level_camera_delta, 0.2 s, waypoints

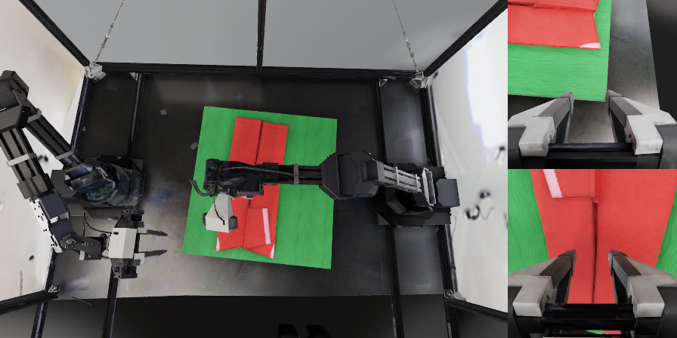R -19 818 131, 30 95 -1, -95 30 11, 32. L -221 763 -10, 71 71 -2, -2 -1 -100, 32. Camera 962, 1 97 23, 100 -1 0

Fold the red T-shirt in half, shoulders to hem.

R500488492516521508501 L500500500500500500501
